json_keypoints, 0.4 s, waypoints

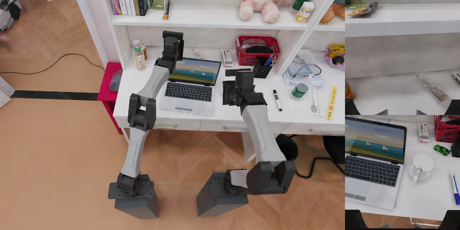R 337 -225 222, 72 -1 -69, 1 -100 3, 38. L 653 5 223, 94 -19 -28, -20 -98 0, 46. Camera -170 47 959, 51 -2 -86, -3 -100 0
{"right": {"points": [250.2, -224.2, 304.5, 336.6, -196.3, 220.9, 337.4, -254.3, 222.5]}, "left": {"points": [539.9, 28.1, 256.6, 646.3, -26.8, 222.8, 659.3, 37.6, 223.2]}}

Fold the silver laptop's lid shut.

{"right": {"points": [237.7, -231.6, 284.0, 314.9, -194.0, 193.9, 328.0, -258.2, 202.6]}, "left": {"points": [534.9, 29.8, 236.1, 641.2, -25.2, 202.2, 654.3, 39.4, 202.4]}}
